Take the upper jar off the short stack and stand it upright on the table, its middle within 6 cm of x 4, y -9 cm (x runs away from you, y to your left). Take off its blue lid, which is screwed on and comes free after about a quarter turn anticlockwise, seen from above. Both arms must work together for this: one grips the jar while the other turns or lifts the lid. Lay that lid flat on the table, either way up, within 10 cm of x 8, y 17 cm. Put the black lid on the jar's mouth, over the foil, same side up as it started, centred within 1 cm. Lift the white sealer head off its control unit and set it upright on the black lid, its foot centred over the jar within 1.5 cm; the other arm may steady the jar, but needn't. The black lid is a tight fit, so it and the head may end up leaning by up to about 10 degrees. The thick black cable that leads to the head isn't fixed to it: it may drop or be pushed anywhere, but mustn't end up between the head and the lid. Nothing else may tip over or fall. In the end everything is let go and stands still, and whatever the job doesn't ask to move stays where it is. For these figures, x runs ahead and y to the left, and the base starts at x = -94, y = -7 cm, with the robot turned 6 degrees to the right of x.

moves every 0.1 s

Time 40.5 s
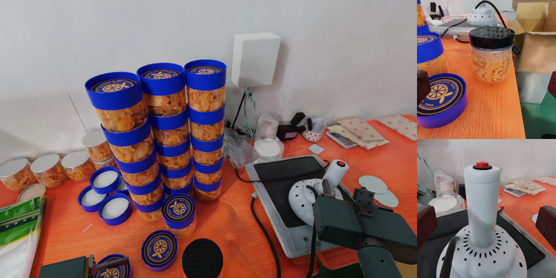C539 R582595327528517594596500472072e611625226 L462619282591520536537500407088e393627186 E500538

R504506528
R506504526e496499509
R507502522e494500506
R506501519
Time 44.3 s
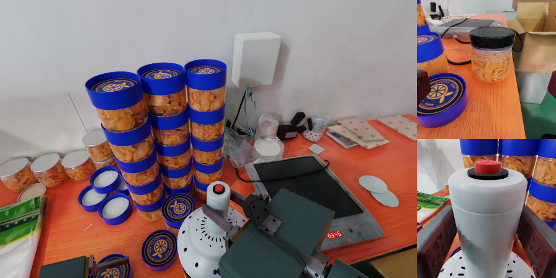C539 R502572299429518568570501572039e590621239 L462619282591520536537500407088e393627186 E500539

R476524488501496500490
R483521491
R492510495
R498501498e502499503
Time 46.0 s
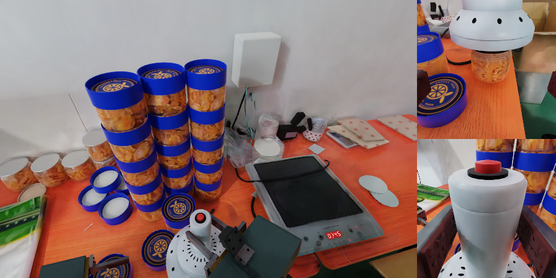C539 R497586296428516567568500573039e599625231 L462619282591520536537500407088e393627186 E500539

R501512500
R501508501
R500505501
R500505501
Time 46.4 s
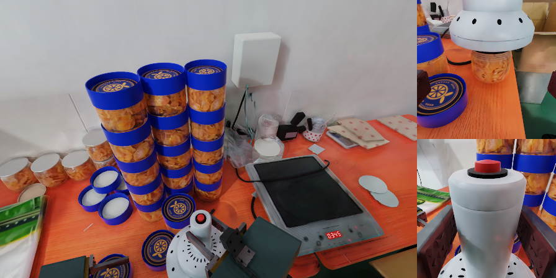C539 R497586296427514567568500574039e601625230 L462619282591520536537500407088e393627186 E500539

R501505500
R501505500
R500505501
R501505501
R501505501
R500505501499500499540
R501505501499501499540
R501503500499501499538
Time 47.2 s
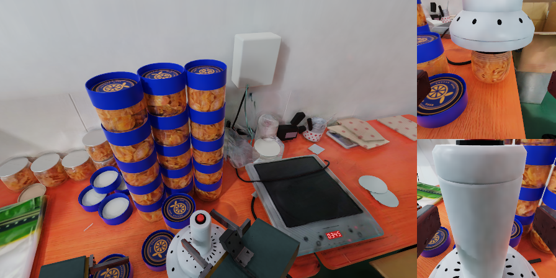C539 R497589297428517567568500573075e601625229 L462619282591520536537500407088e393627186 E500539

R500501499500500500519
hold
hold
hold
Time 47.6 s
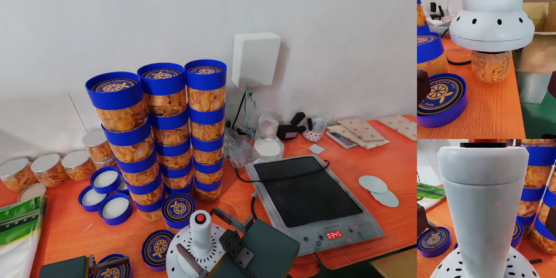C539 R497588297428517567568500573086e601625229 L462619282591520536537500407088e393627186 E500539

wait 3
R510497491
R519494482
R527493475
R531492471e527500487
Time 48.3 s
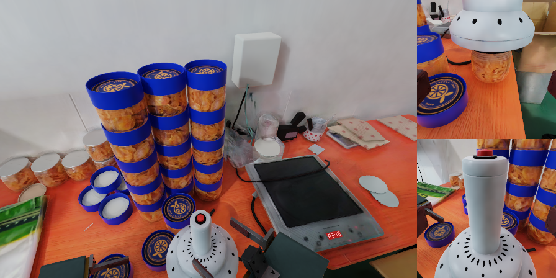C539 R506586288428517567568501573086e607626224 L462619282591520536537500407088e393627186 E500539

R527493476e525498493
R521495481
R511498490
R503500498
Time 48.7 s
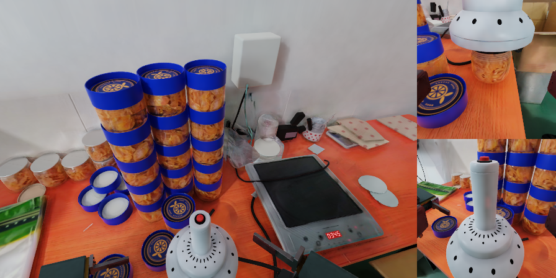C539 R513584282428517567568501573086e614626220 L462619282591520536537500407088e393627186 E500539

hold
hold
hold
hold
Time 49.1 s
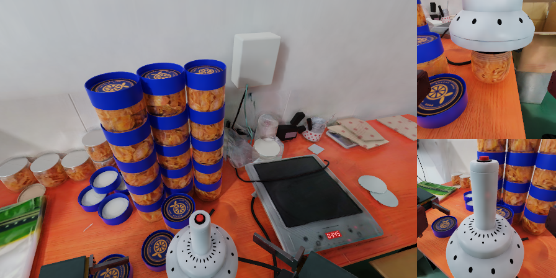C539 R513584282428517567568501573086e614626220 L462619282591520536537500407088e393627186 E500539

hold
hold
hold
hold
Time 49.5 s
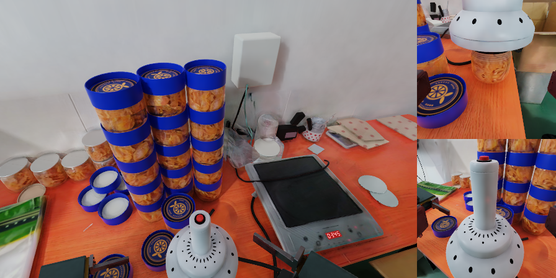C539 R513584282428517567568501573086e614626220 L462619282591520536537500407088e393627186 E500539

hold
hold
hold
hold
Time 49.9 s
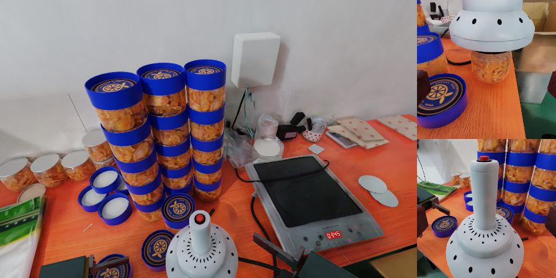C539 R513584282428517567568501573086e614626220 L462619282591520536537500407088e393627186 E500539

done
